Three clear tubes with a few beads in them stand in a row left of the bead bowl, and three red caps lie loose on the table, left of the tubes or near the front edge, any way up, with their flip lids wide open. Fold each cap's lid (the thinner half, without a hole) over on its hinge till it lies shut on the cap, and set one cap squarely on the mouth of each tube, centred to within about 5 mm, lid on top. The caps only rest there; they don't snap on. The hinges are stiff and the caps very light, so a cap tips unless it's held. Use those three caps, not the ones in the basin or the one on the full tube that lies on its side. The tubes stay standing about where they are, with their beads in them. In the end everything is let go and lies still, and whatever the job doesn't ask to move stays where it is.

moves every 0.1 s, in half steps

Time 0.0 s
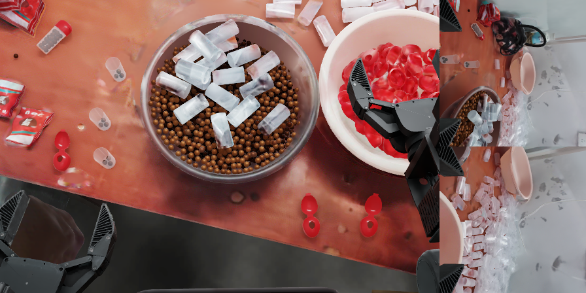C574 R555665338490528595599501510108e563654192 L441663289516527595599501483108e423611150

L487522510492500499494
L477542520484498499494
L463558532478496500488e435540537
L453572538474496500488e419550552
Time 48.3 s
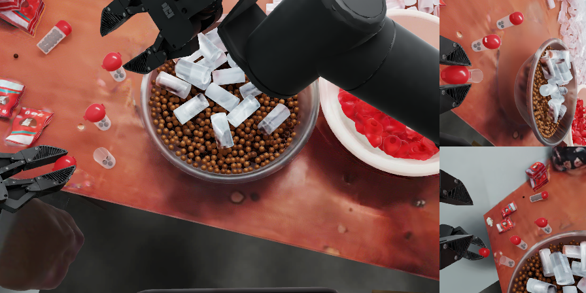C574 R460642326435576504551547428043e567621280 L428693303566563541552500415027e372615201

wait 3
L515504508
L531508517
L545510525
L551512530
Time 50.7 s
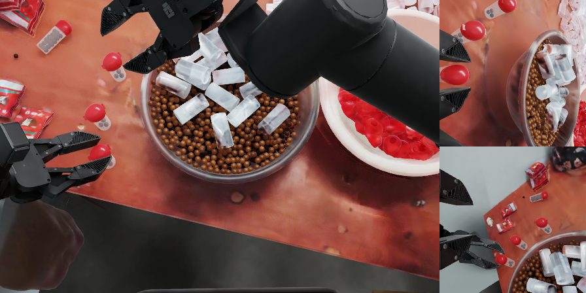C574 R460642326435576504551547428043e567621280 L440700309567563541552500415038e375622209

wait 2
L493484497
L487470492
L480454489
L477446483
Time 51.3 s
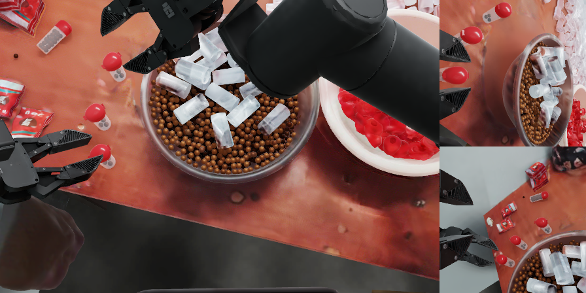C574 R460642326435576504551547428043e567621280 L438693308567562541552500415038e373618207

L477446485
L479452485
L484460486
L486468490
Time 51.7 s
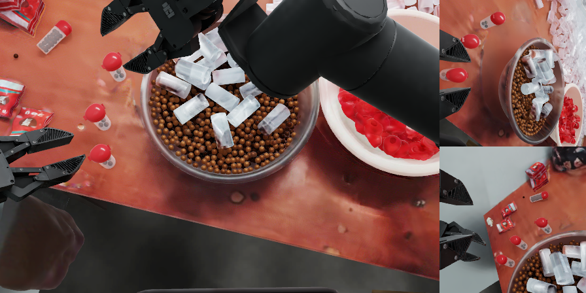C574 R460642326435576504551547428043e567621280 L434684306567563541552500415038e371612202

L493484493
L498496498
hold
hold
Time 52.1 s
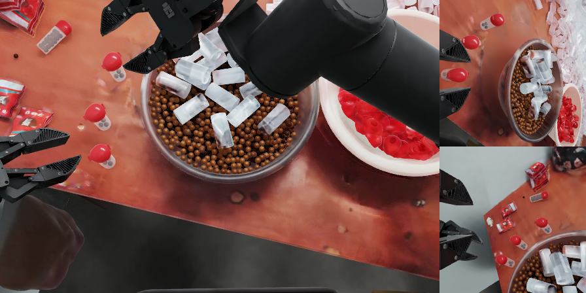C574 R460642326435576504551547428043e567621280 L433682305567563541552500415038e371612201

hold
hold
hold
hold
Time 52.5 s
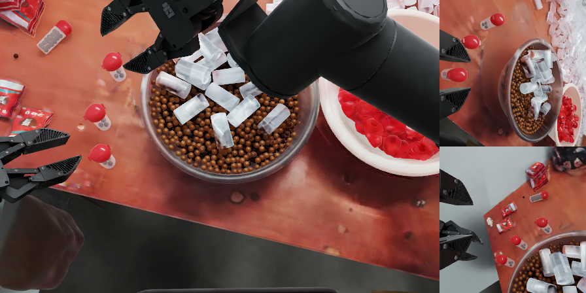C574 R460642326435576504551547428043e567621280 L434682305567563541552500415038e371612201

hold
hold
hold
hold
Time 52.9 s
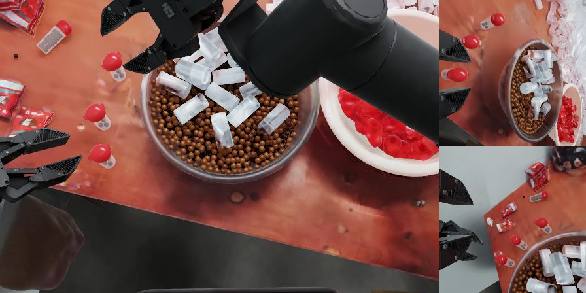C574 R460642326435576504551547428043e567621280 L434682305567563541552500415038e371612201

hold
hold
hold
hold
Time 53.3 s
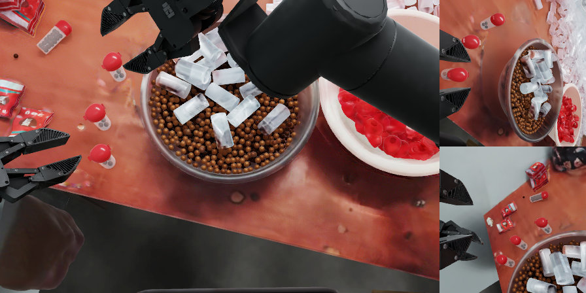C574 R460642326435576504551547428043e567621280 L434682305567563541552500415038e371612201

done
